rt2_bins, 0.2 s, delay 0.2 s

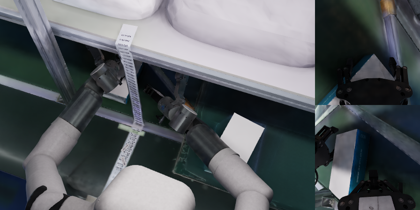R 547 222 17, 52 68 -52, 19 -68 -71, 0. L 611 380 35, 70 26 -66, 66 -59 47, 70. Camera -62 -63 1279, 40 16 -90, 38 -93 0

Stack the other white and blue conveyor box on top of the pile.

0 127 129 128 128 128 128 255 127 124 128 128 127 124 0
